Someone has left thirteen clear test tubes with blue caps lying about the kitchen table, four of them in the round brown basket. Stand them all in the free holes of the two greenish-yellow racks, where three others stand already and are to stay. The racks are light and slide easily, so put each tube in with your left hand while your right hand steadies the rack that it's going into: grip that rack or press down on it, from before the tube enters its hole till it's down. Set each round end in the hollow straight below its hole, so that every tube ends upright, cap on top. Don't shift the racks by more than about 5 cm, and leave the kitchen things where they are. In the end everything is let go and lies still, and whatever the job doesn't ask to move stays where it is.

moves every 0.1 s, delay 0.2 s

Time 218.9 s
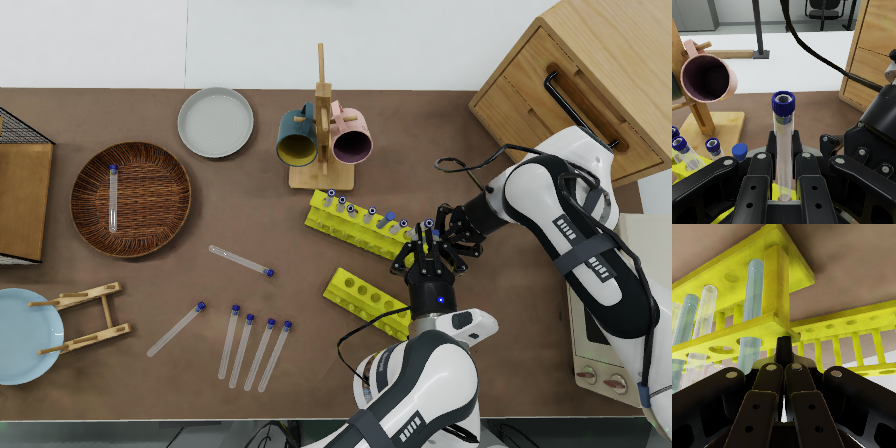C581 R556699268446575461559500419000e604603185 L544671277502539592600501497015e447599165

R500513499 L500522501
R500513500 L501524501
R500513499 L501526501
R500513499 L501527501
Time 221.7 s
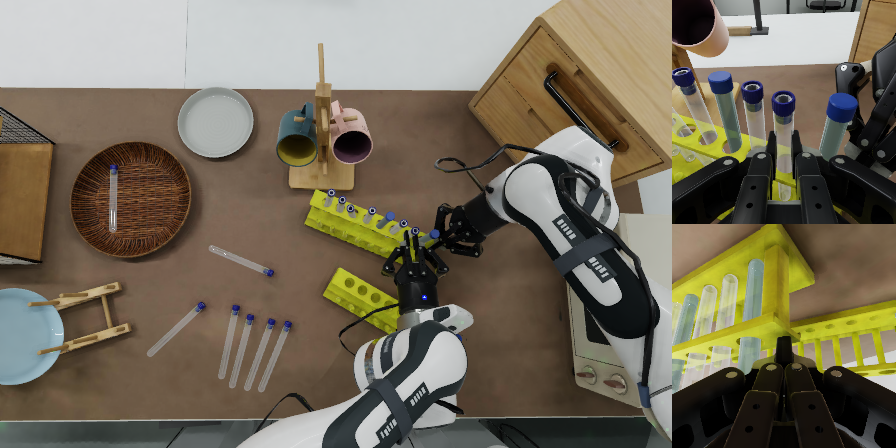C581 R556699268446575461559500419000e604603185 L544693277502540592600501498015e452606172

R500513499 L501502501
R500513499 L501502501
R500513499 L501502501
R500513499 L501502500
R500513499
R500513499
R500513499
R500513500 L500502499499500499514
R500513499 L500501499499500500508
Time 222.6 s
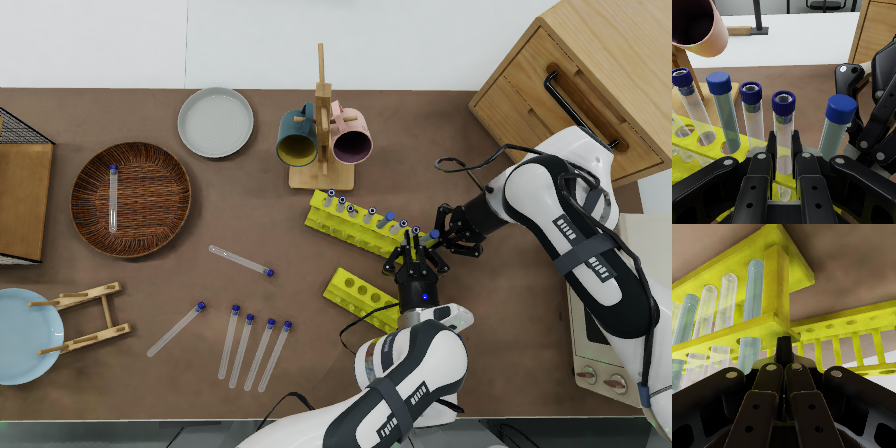C581 R556699268446575461559500419000e604603185 L544693277502540592600501498015e452606172

R500513499 L500499496499500500508
R500513499 L499494494
R500513499 L499487490
R500513499 L499481486
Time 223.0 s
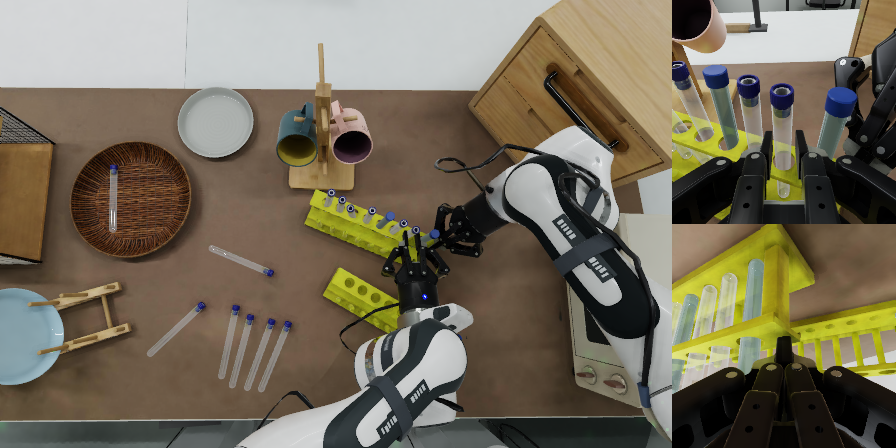C581 R556699268446575461559500419000e604603185 L545695277502541591600501497023e453606172

R500513499 L496477482
R500513499 L492474480
R500513500 L481474472
R500513499 L471475465
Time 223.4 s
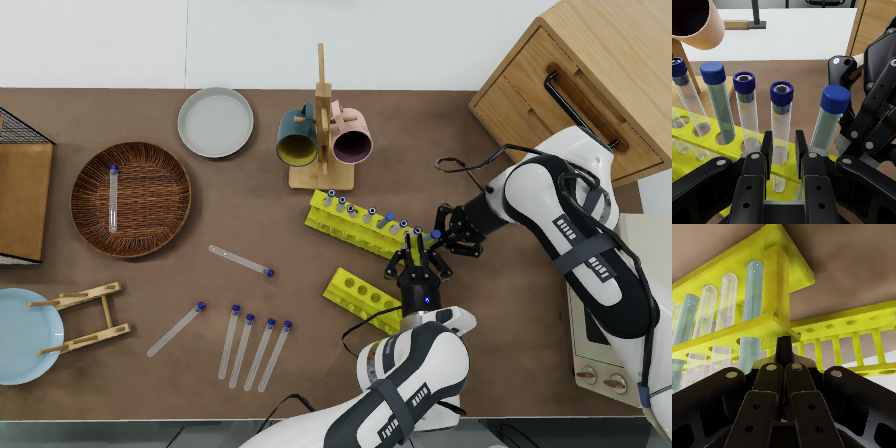C581 R556699268446575461559500419000e604603185 L546693275503542591600499497023e452605171

R500513499 L462478459498500505500
R500513499 L455481456494500507500
R500513499 L459483464494500507500
R500507500500500499500 L456486465491501510500
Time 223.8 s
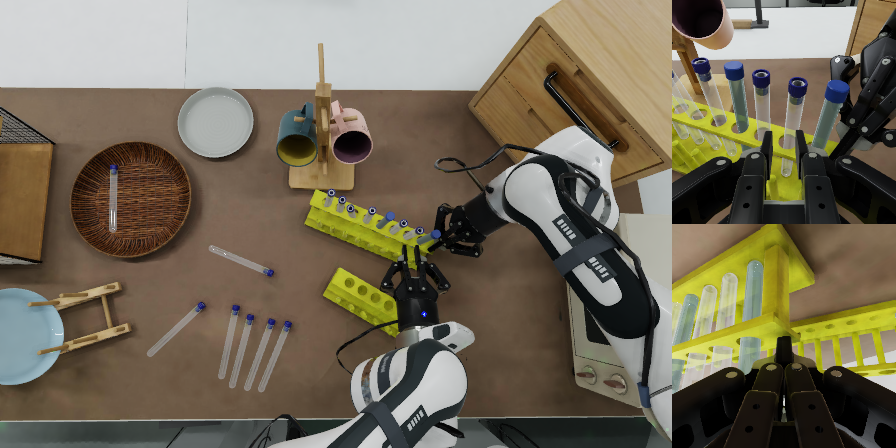C581 R556699268446575461559500419000e604603185 L541691266502545589600500498023e448600166

R500501500 L453491465487502513500
R500500500 L459493470488502512500
R503495501 L457494469487502512500
R505489501 L455496467485502513500
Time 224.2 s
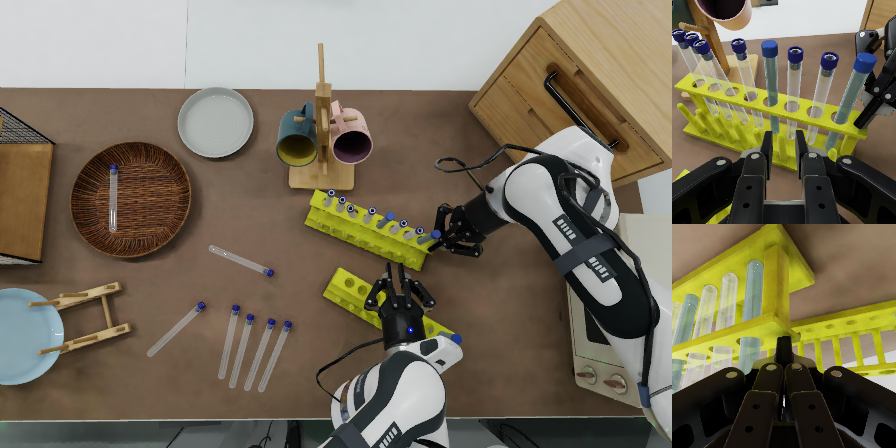C581 R556699268446575461559500419000e604603185 L532691258498556583600507497023e442594159

R505488501 L461497471487502511500
R513483493 L458497470486502511500
R521479484 L455500468485502512500
R522479482 L460500471487502510500
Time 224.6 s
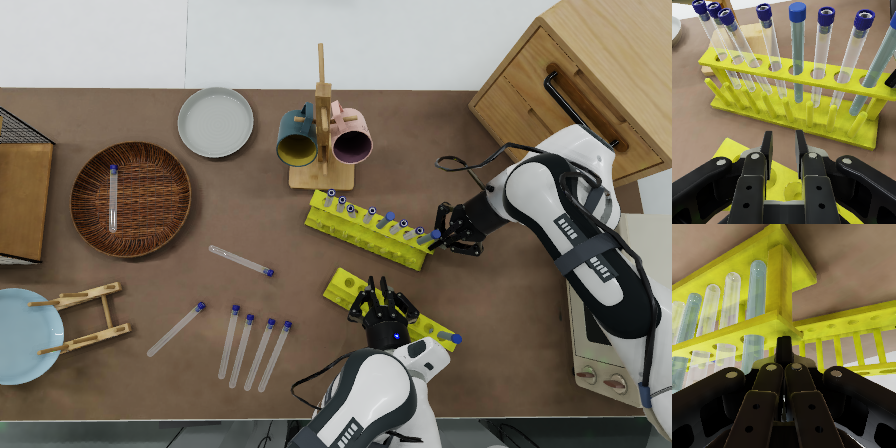C581 R556699269446575461559500419000e605602185 L524692251494568573599514495023e437591153

R526480472498501499500 L458501470486502510500
R527484462497502498500 L456503468484502510500
R523488463497501497500 L461502473487502509500
R523491457496503496500 L458504472486502509500
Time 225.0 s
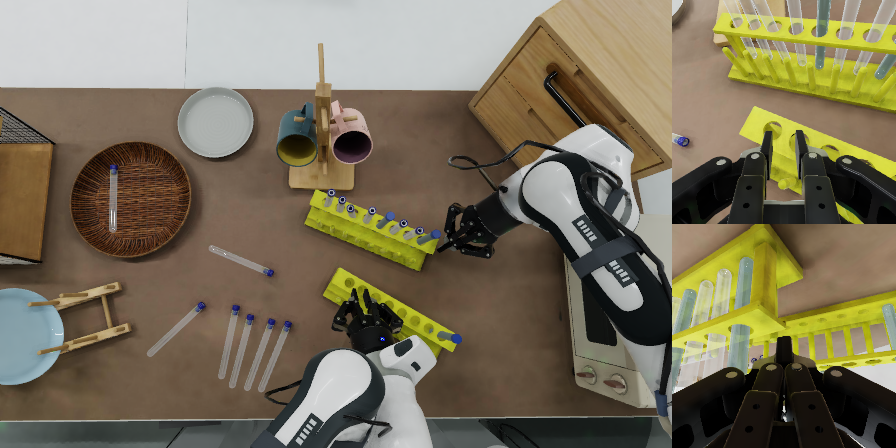C581 R561695266445574461557499418000e606600182 L515695244488579560598520492023e434589149

R522492452496504495500 L454506470483502510500
R518493459496504495500 L460505474486502509500
R519494455496506494500 L457505474485502509500
R519496452496507494500 L454507472482501510500
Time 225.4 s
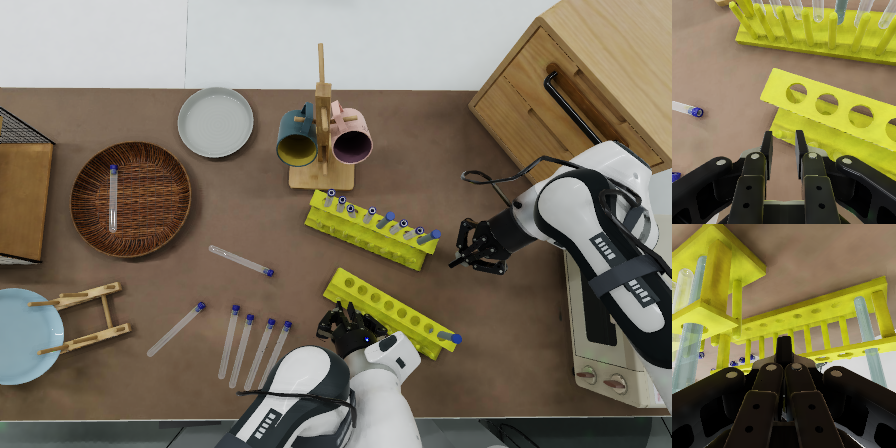C581 R566694257446574459556495417000e607596175 L507699238485587547597523488023e431587145

R519498447496508493500 L451509470478501510505
R519500444497509493500 L450510470477501509505
R515500445498510493500 L453510471476502508500
R512500446499509494500 L455511471475502507500
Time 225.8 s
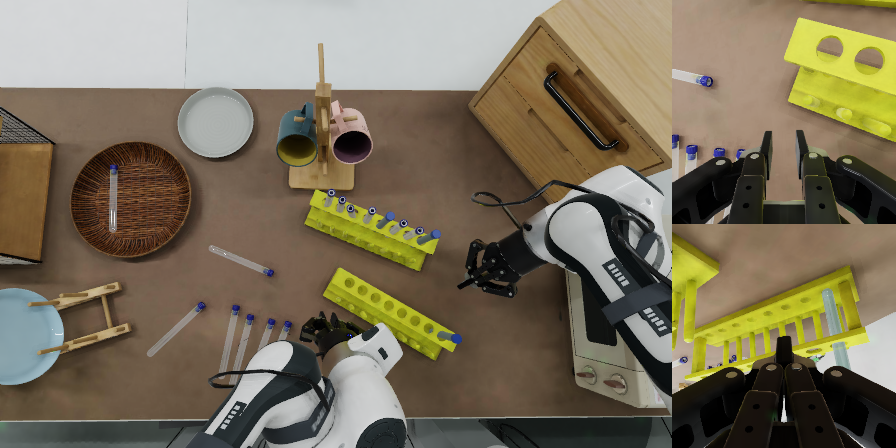C581 R570695245446573458552489415000e608592167 L498703232480594529596525485028e430587144

R508499449501509495500 L459511472474503505500
R504499451502509495500 L463511474473503504500
R499498456503509496500 L467511476472504503500
R495497460503509498500 L472511478472504502500
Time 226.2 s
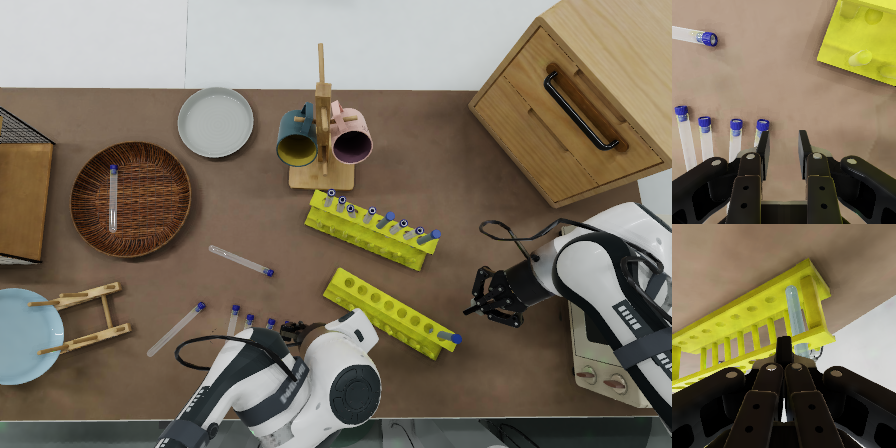C581 R572696232446574460546486413000e609588155 L487707226478597506595523479028e429587146

R494496471503507498500 L482507484479504502500
R490496476504507499500 L485506485478505501500
R487496480505507499500 L487505485478505500500
R487496483504506500500 L489502485480505500500
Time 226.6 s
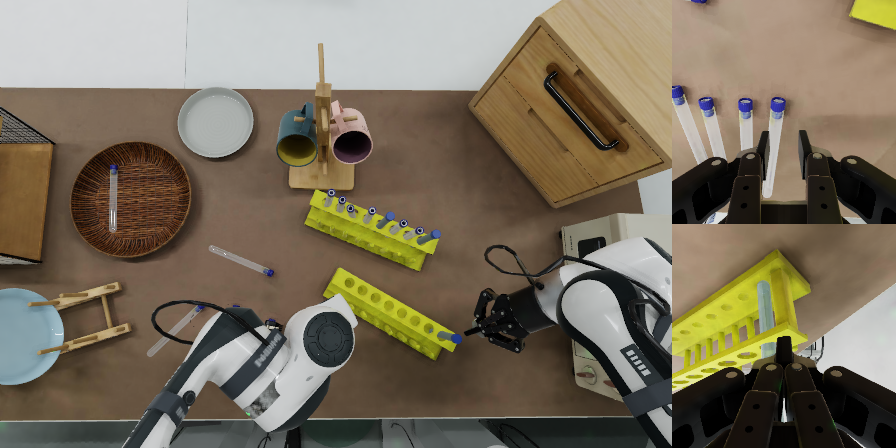C581 R572696224445575463542488410000e609585145 L481711223478596486595518474028e429588151

R488496485504506500500 L489501487479505499500
R489496487505506500500 L490500487479506499500
R489496489505506501500 L490500488479506498500
R491496491504505500500 L493498490484505498500
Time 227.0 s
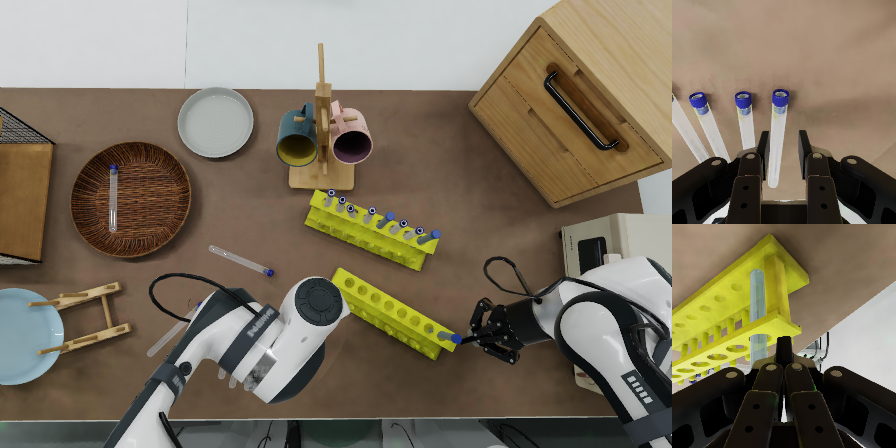C581 R569696221443575468540491409000e609585139 L478714221479593470595512470028e431590157

R491496491505504501500 L493498490484505498500
R491496492506504502500 L493497488483505498500
R492497493506504502500 L494495488485505498500
R493497493505503502500 L494495489487505498500
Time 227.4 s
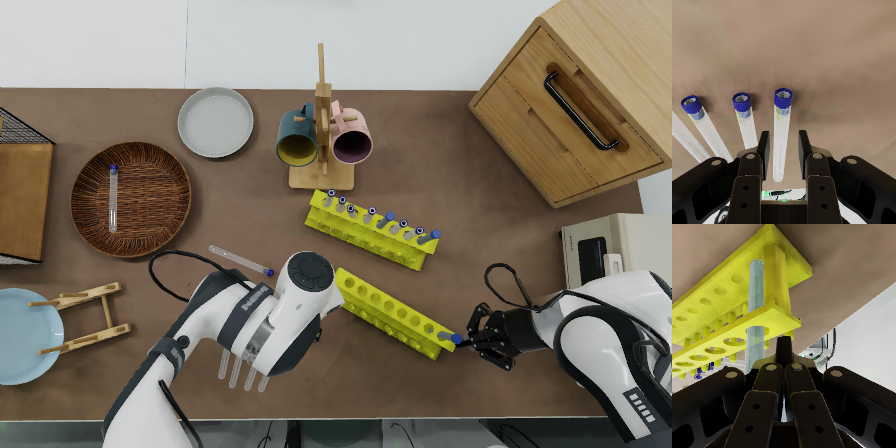C581 R566695219441575472537495407000e609585135 L477716220480589459594506467028e431593164

R493497494505503501500 L494495490489505498500
R494497495504502501500 L495493489491505499500
R496498495504502500500 L496491489493504499500
R497498496503501500500 L497490490494504500500
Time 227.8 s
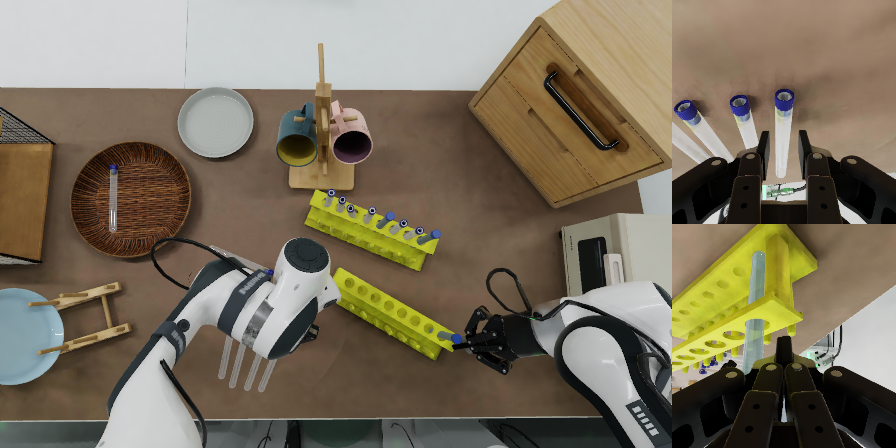C581 R565695219439575475536498407000e609585132 L476717220481586453594502465028e432595167

R498498496 L496489490495503500500
R498498497 L496489490495503500500
R498498497 L497491491496503500500
R498498497 L497494493497502500500
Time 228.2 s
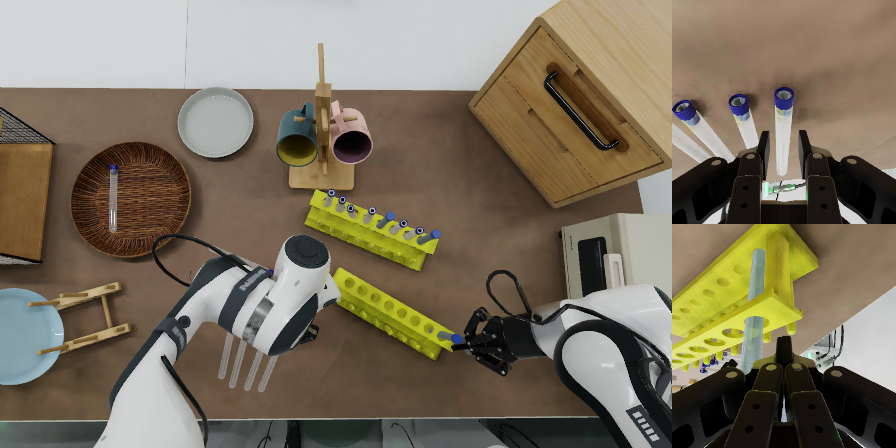C581 R565695218439575476536499407000e609585130 L476717219480585451593501464028e432595168

R498498497 L498496496
R499499498 L499498497
L499498499
hold
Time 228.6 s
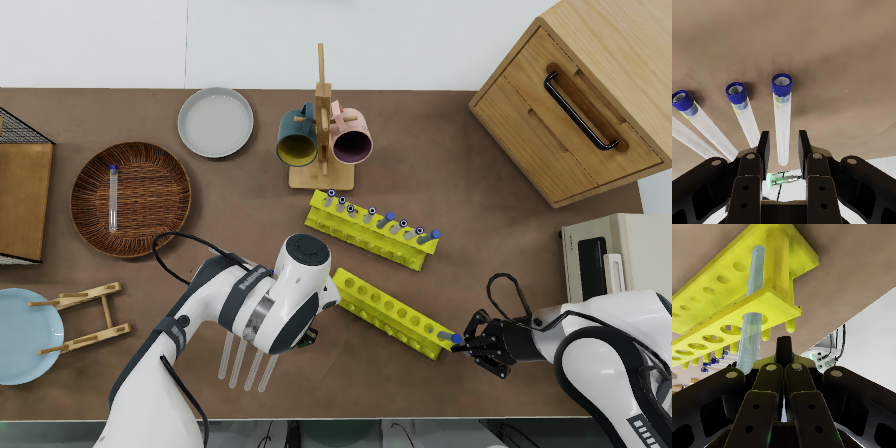C581 R564694217438576477535501406000e609585128 L475715218479583449593500462028e432595168

hold
hold
hold
hold
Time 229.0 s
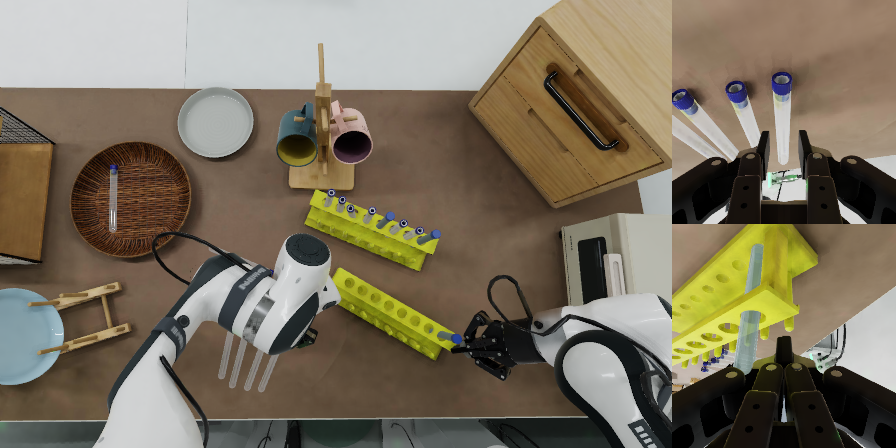C581 R564694217438576478535501406000e609585127 L475715218479583449593500462028e432595168

hold
hold
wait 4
R500499502
R500499502
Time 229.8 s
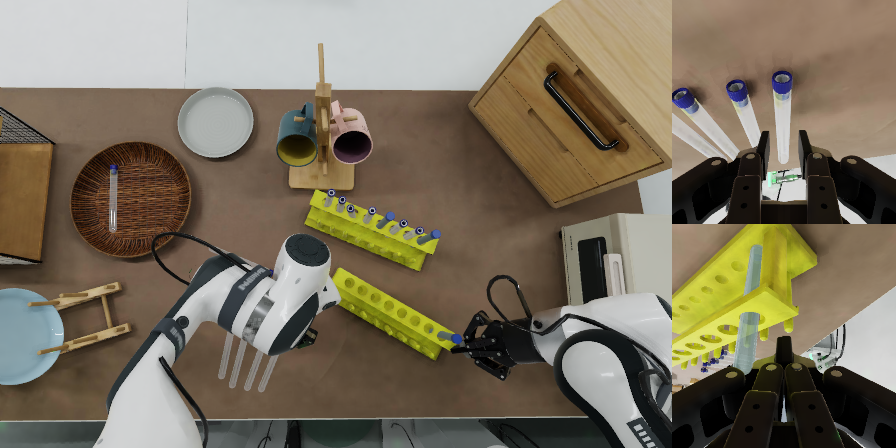C581 R564694217438576477535500406000e609585128 L475715217479583449593500462028e432595168

R500499502
hold
hold
hold
hold
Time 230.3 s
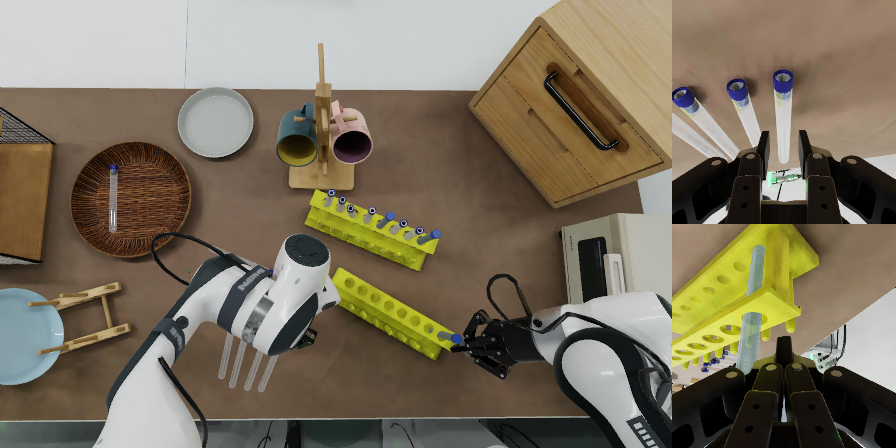C581 R564694218438576477535500406000e609585129 L475715217479583449593500462028e432595168

hold
R500504499 L501507499
R500509499 L500513499
R500514499 L500519499
R500518499 L502523501
R500516498 L503524503
R500514497 L503524505
R500512496 L503521505
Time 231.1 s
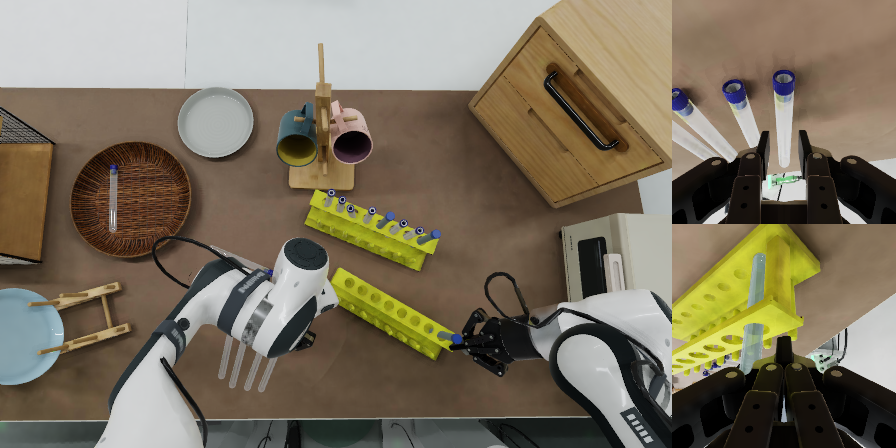C581 R564698218439576477534499406000e609585131 L474718216479583448593500462028e432595168

R500511496 L503518506
R500512495501499500500 L503515506
R501513495 L503513506
R501513495 L503511506502500500473
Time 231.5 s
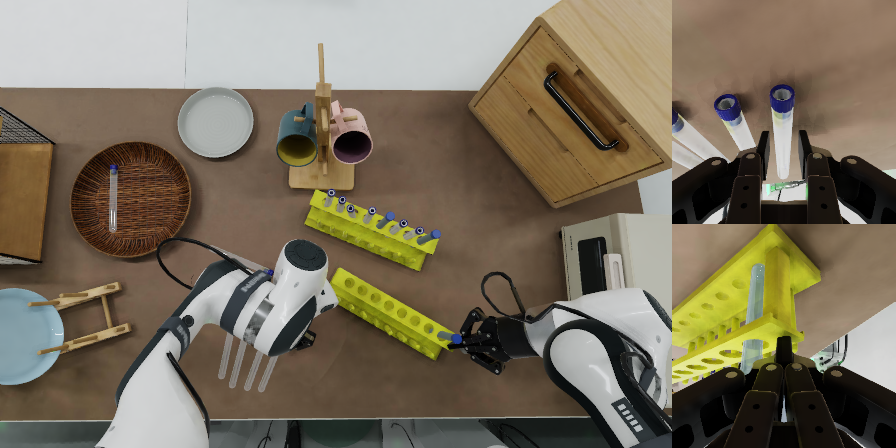C581 R564700218438575477534499406000e609585133 L474722215480583448593499463028e432596170

R501512495 L502510506502500500473
R501512495 L502509506501500500475
R501512494 L502509506501500500486
R501512494 L503499507501500500486
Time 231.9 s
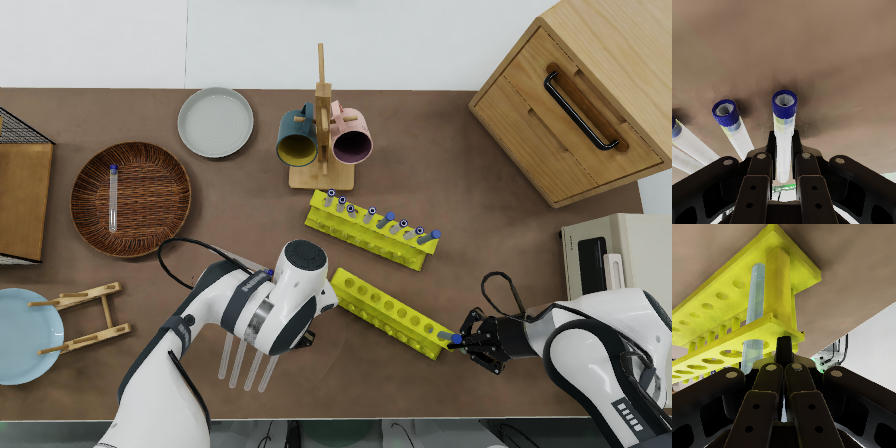C581 R564700218438575477534499406000e609585133 L474722215480583448593499463015e432596170

R501512494 L505490509501500500486
R502512494 L509477510502501499490
R502512494 L512465510
R502512494 L515454508503504496490
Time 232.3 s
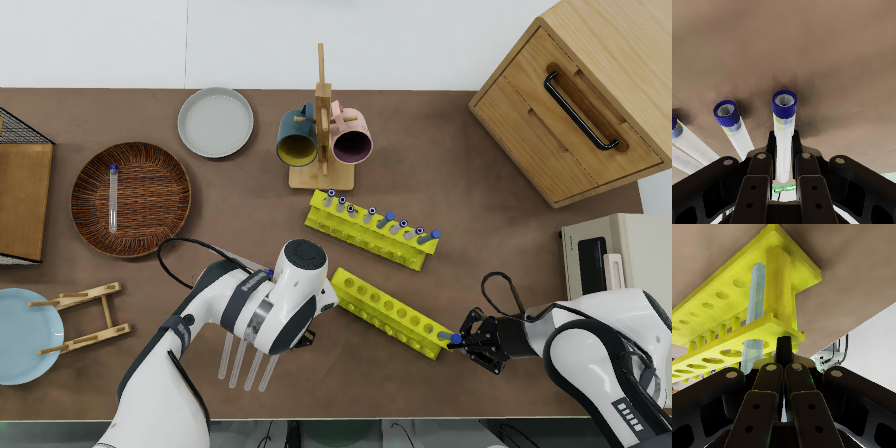C581 R564700218438575477534499406000e609585133 L475721217481584449593499463015e432596169

R502512494 L518447506503507492490
R502512494 L515453503503507492490
R502512494 L517454501503509489490
R502512494 L520455500504511486490
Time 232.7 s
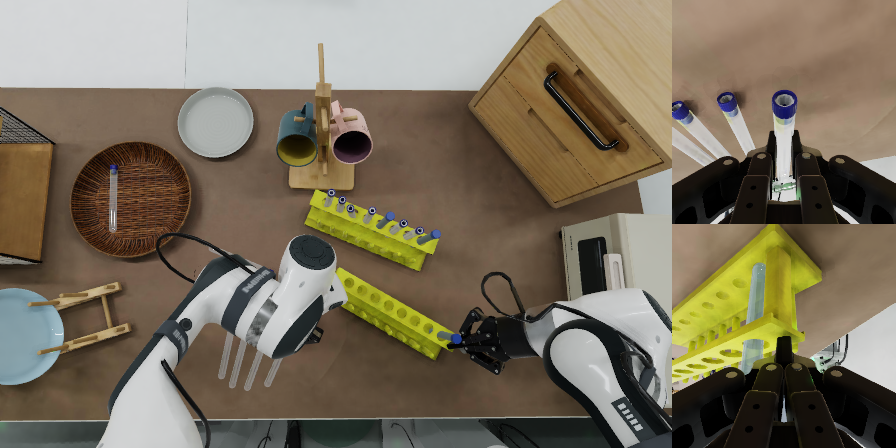C581 R564700218438575477534499406000e609585133 L481711220483587454591496459015e431594165

R502512494 L518462499503510487490
R502512494 L522462500504512486490
R502512494 L526462501505513484490
R502512494 L524468501504511486490
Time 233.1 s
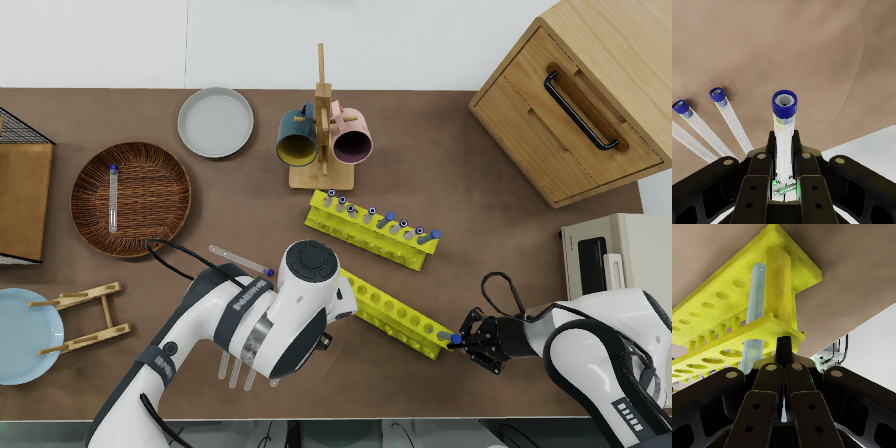C581 R564700218438575477534499406000e609585133 L486700221490591460586488450015e430591158

R502512494 L527467503506511485490
R502512494 L531467504506512483490
R502512494 L528471504506511485490
R502512494 L530470504506512484490
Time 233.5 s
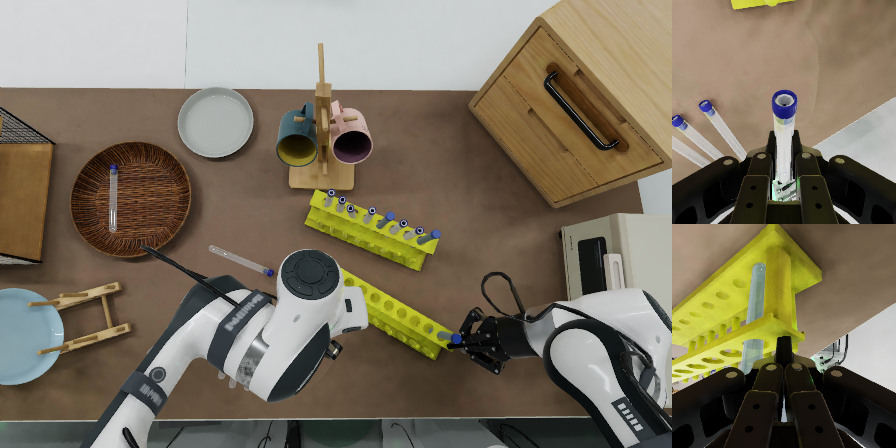C581 R564700218438575477534499406000e609585133 L494692221499594466577479440015e429589153

R502512494 L533469504507513484490
R502512494 L530473504506511486490
R502512494 L533472504506511485490
R502512494 L537471504506513483490
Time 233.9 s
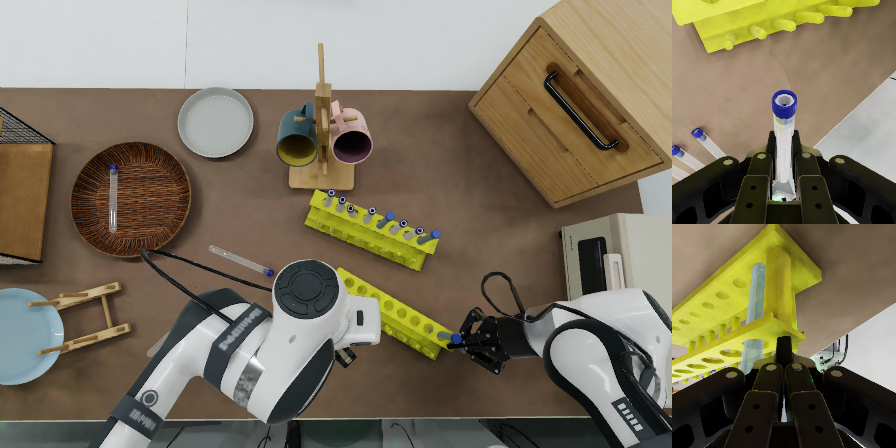C581 R564700218438575477534499406000e609585133 L503684223509595471566473430015e428588149

R502512494 L532475504505511485490
R502512494 L535474504506512484490
R502512494 L538473504507513483490
R502512494 L531478502506511486490
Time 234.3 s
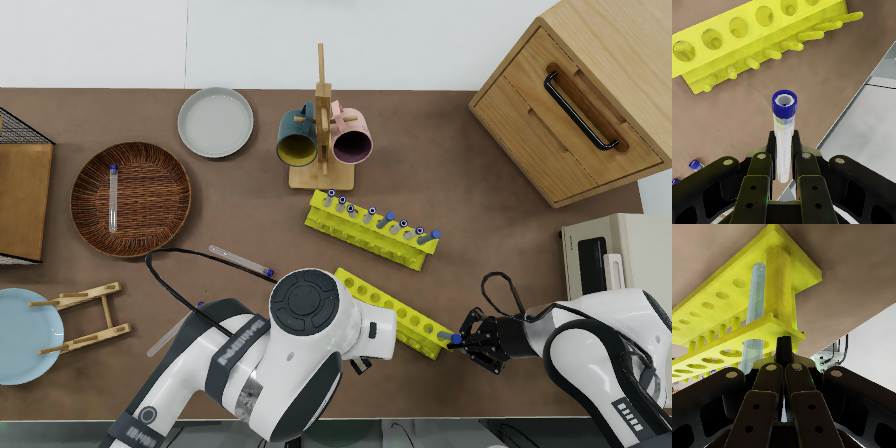C581 R564700218438575477534499406000e609585133 L512678224520595476554469422015e428587147

R502512494 L534478502507512485490
R502512494 L537478502508514483490
R502512494 L542477502508516480490
R502512494 L543477502509517479490
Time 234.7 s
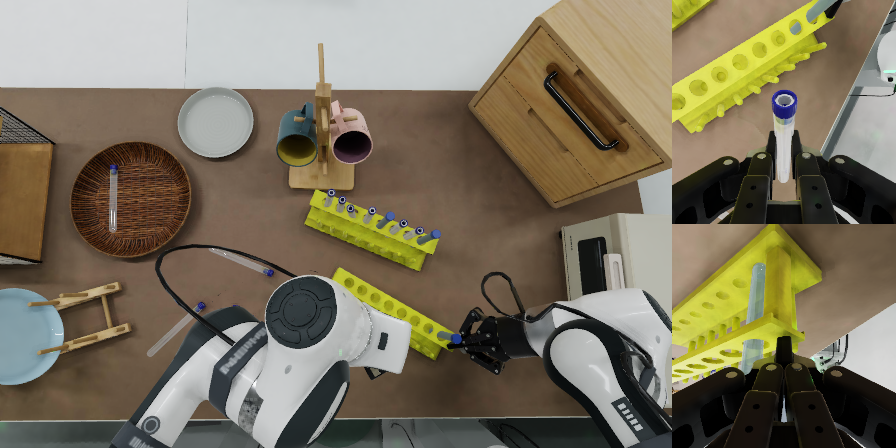C581 R564700218438575477534499406000e609585133 L522673225531593479540468414015e428587146

R502512494 L542480502509517479490
R502512494 L542482502509517479490
R502512494 L540485502509517479490
R502512494 L539489503509518479490
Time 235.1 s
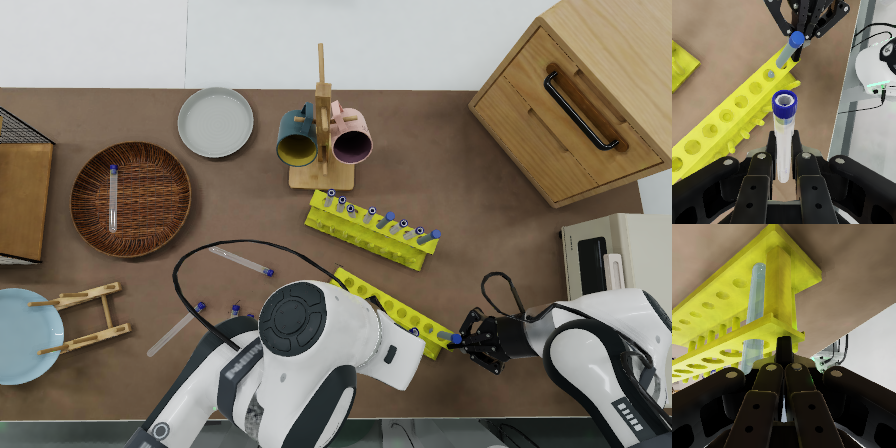C581 R564700218438575477534499406000e609585133 L533667226546587481519470407015e428587146

R502512494 L537493503509518479490
R502512494 L535495503509518478490
R502512494 L533497503509517478490
R502512494 L531498504509517478490
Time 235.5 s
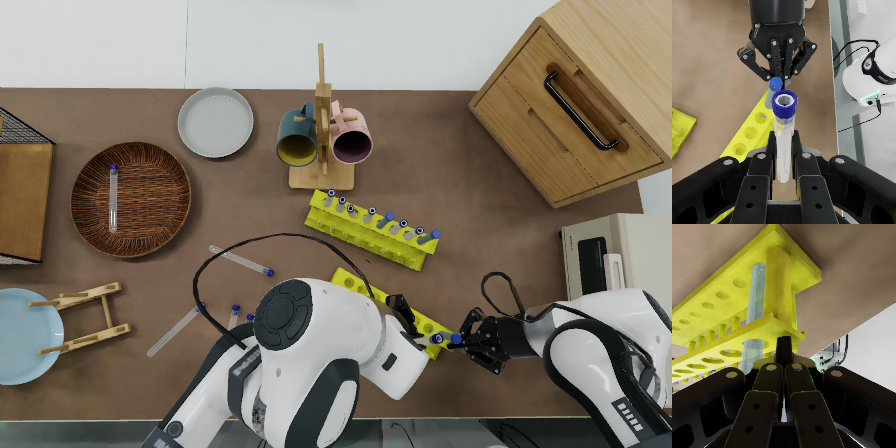C581 R564700218438575477534499406000e609585133 L542664226560577480497477403015e429588148

R502512494 L528500503509517479490
R502512494 L525501503509517479490
R502512494 L522502504508515481490
R502512494 L519503505506513483490
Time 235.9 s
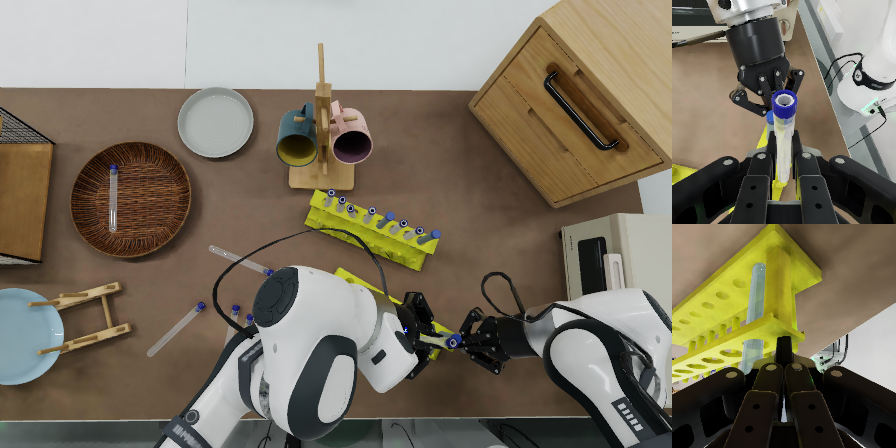C581 R564700218438575477534499406000e609585133 L549665226571566475477489403015e430589152

R502512494 L516504504504510487490
R502512494 L513503503502507491490
R502512494 L511502502501505493490
R502512494 L510502502500504495490
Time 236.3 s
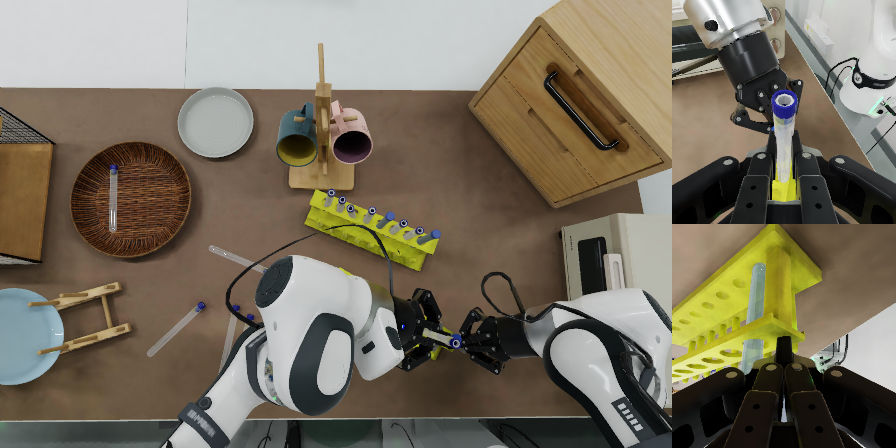C581 R564700218438575477534499406000e609585133 L552668227576559472467499406015e431590156

R502512494 L508502502499503496490
R502512494 L507502502499502497490
R502512494 L507500502499501497490
R502512494 L507497502499501497490
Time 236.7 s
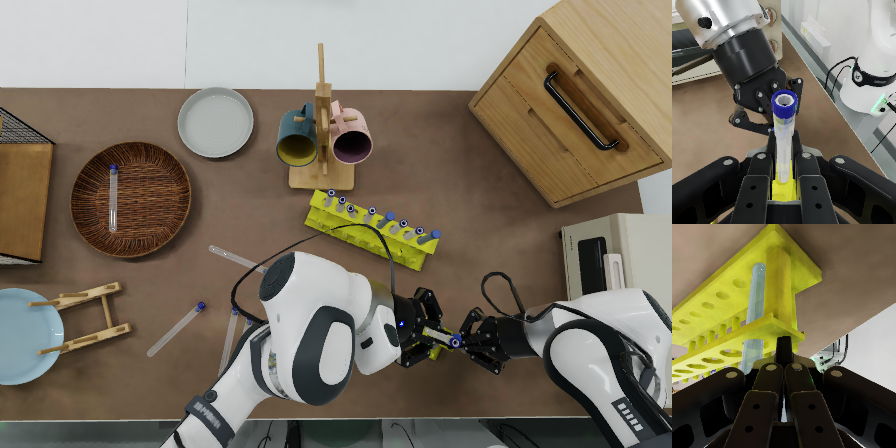C581 R564700218438575477534499406000e609585133 L553670227576557471464500407015e432591158

R502512494 L507496502
R502512494 L506495502
R502512494 L506495502
R502512494 L506496502
R502512494 L505496502
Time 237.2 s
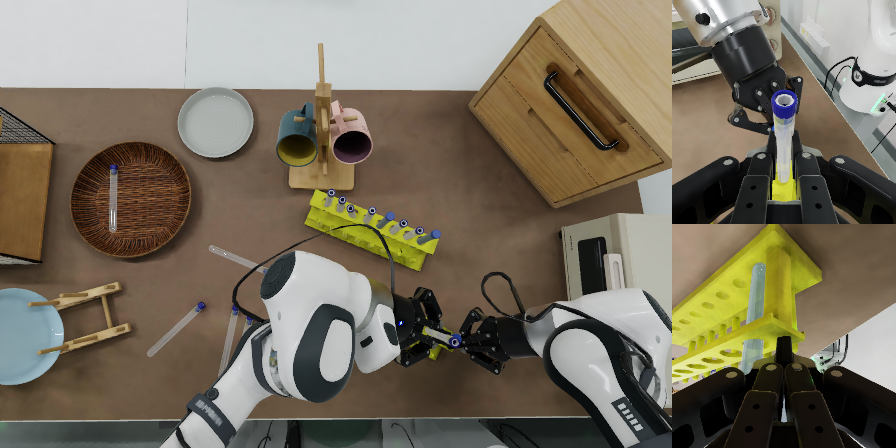C581 R564700218438575477534499406000e609585133 L553670227577557470464500407015e432591159

R502512494 L504498501
R502512494 L502499500
R502512494
R502512494
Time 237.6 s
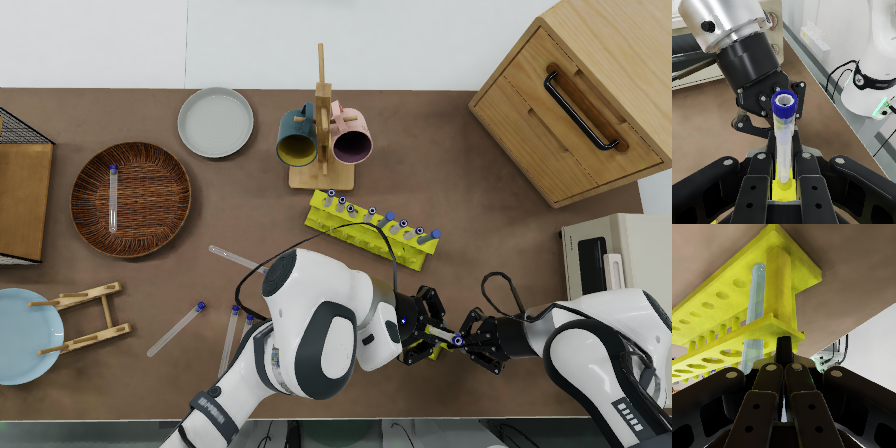C581 R564700218438575477534499406000e609585133 L555670227578555470464500407015e432592160

R502512494 L499499498
R502512494 L499499498
R502512494 L499499499
R502512494
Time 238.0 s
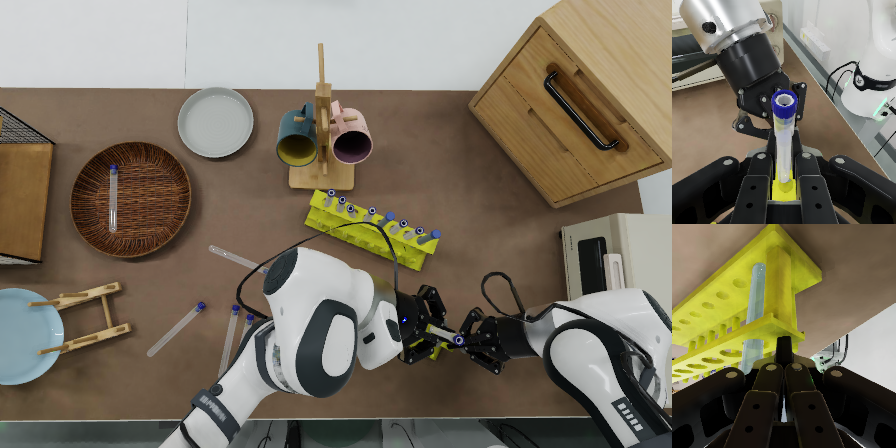C581 R564700218438575477534499406000e609585133 L555670227578555470464500407015e432592160

R502512494
R502512494
R502512494 L499502500
R502512494 L498505500501499500490
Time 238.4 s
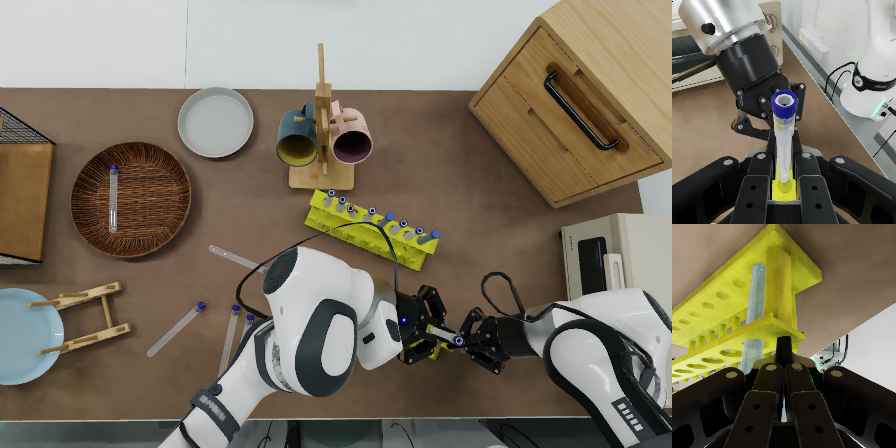C581 R564700218438575477534499406000e609585133 L555670227578555470464500407015e432592160

R502512494 L498508500
R502512494 L498511500
R502512494 L498514500
R502512494 L499516500
R502512494 L499517500
R502512494 L499518501
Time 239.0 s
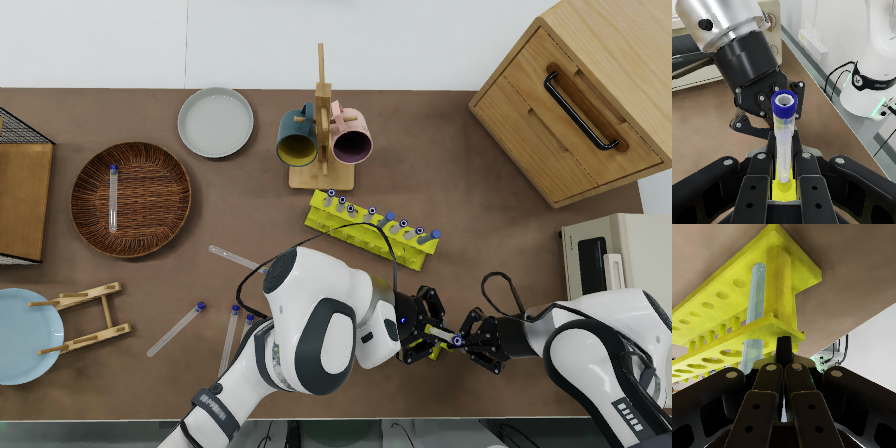C581 R564700218438575477534499406000e609585133 L555671227578554469463500407015e433592161

R502512494 L500520501
R502512494 L500522502
R502512494 L501525502502498501490
R502512494 L501527503502498501490
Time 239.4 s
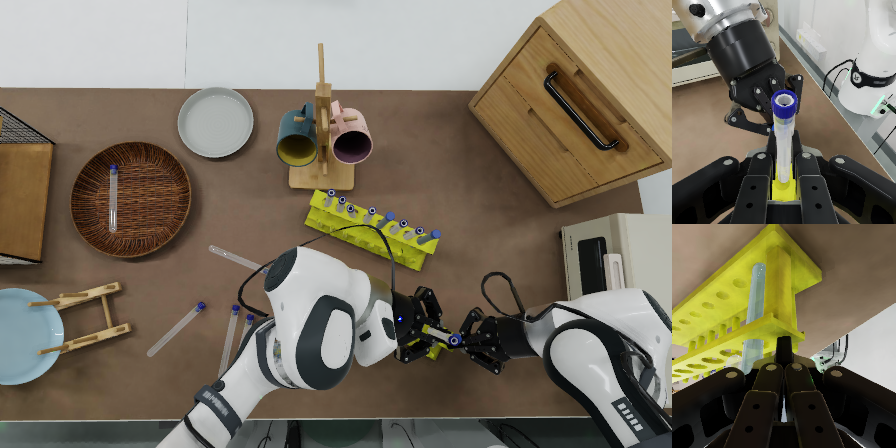C581 R564700218438575477534499406000e609585133 L554675227578554468462499407015e433593163

R502512494 L501529502502498501490
R502512494 L501529502502498501490
R502512494 L501529502502498501490
R502512494 L500528502502497501490
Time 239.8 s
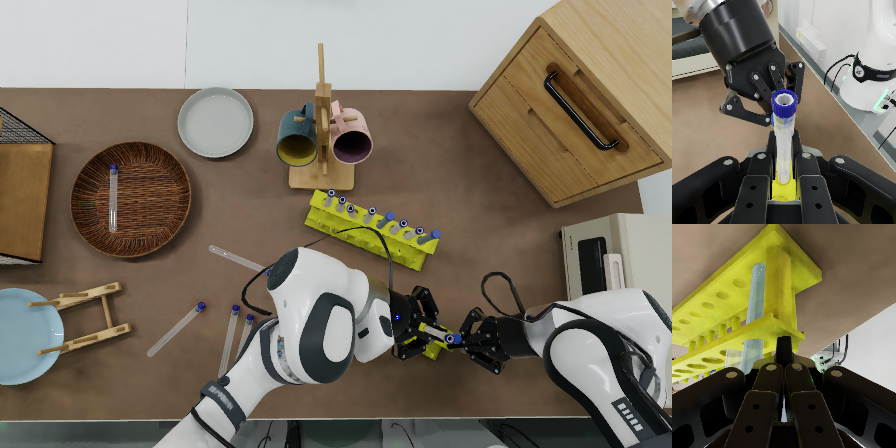C581 R564700218438575477534499406000e609585133 L554681227578554468462499408015e434594165

R502512494 L500522502503497501490
R502512494 L500520502503498502490
R502512494 L500518501502498502490
R502512494 L499517501502498502490
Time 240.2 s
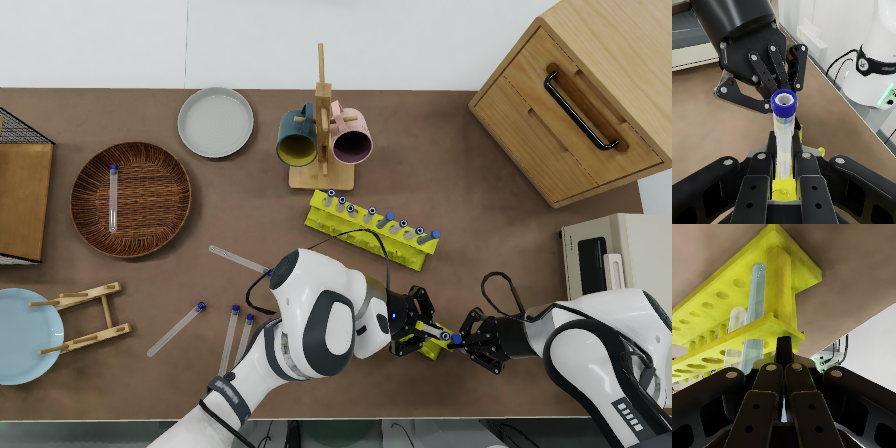C581 R564700218438575477534499406000e609585133 L555687227578553468462500407015e434596168

R502512494 L499517502502498502490
R502512494 L499518502502498502490
R502512494 L499517502502498502490
R502512494 L499516501502498502490
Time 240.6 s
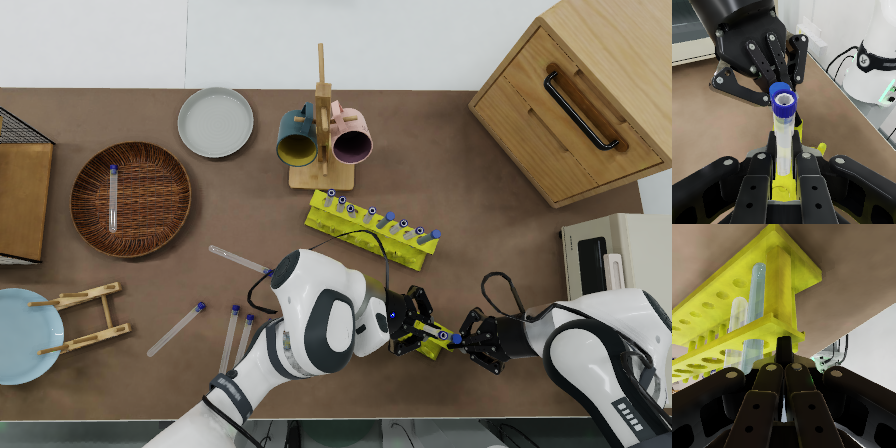C581 R564700218438575477534499406000e609585133 L554690227578553467462499408015e435596169

R502512494 L499516501502498503490
R502512494 L499513501503498502490
R502512494 L499511501503498502490
R502512494 L499509501503498502490
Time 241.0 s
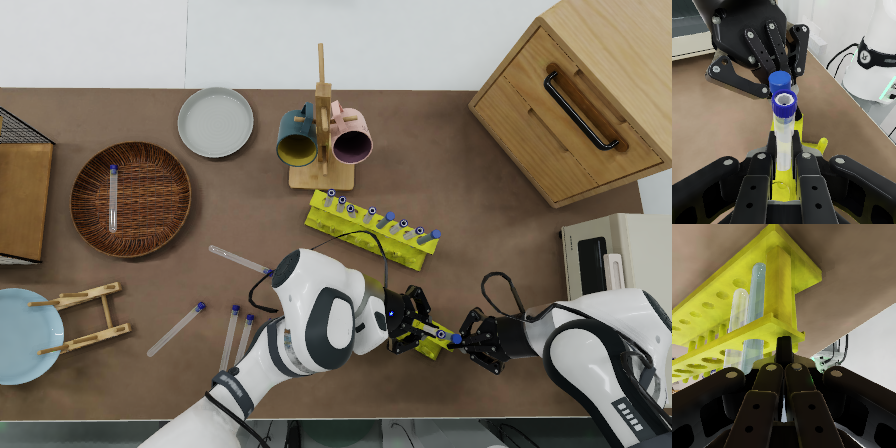C581 R564700218438575477534499406000e609585133 L554692227578553467462499408015e435597170

R502512494 L499508501502498502490
R502512494 L499508501502498502490
R502512494 L499507501502498502490
R502512494 L499506500502498502490
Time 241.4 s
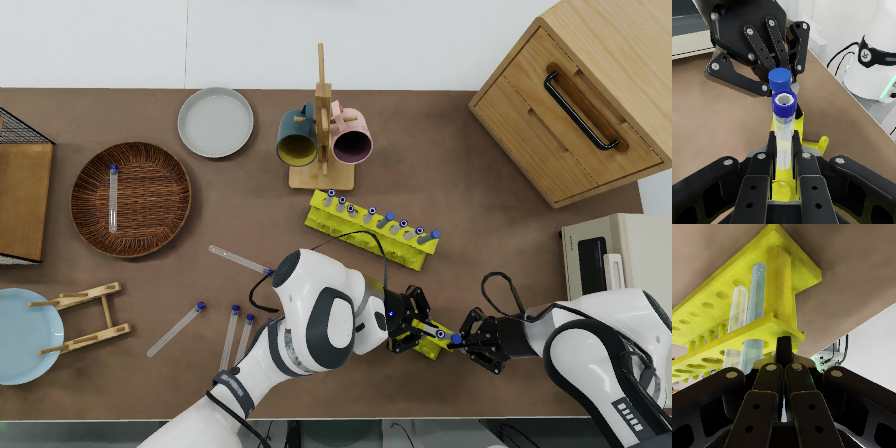C581 R564700218438575477534499406000e609585133 L554693227578554468462499407015e435597171

R502512494 L499504500
R502512494 L500502499
R502512494
R502512494
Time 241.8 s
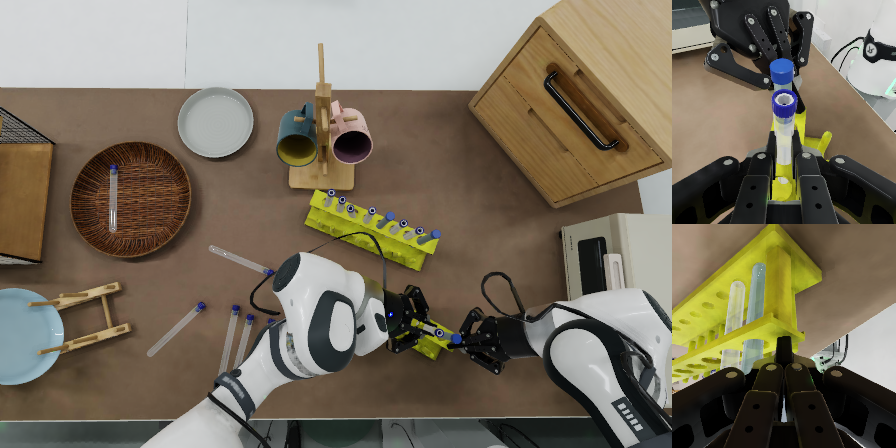C581 R564700218438575477534499406000e609585133 L554695227577555470464500407015e435597171

R502512494
R502512494
R502512494
R502512494 L499498500
R502512494 L498499500
R502512494 L498499500
R502512494
